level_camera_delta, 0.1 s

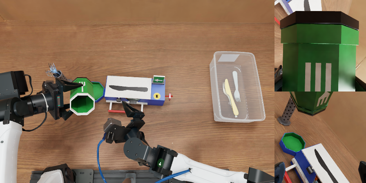R -74 659 168, -51 25 83, 60 -59 54, 87. L -197 599 211, 76 53 39, 13 -71 70, 72. Camera 861, -1 94 35, 100 1 0

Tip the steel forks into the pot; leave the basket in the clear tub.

R473508519497499511495 L469492499505489500459
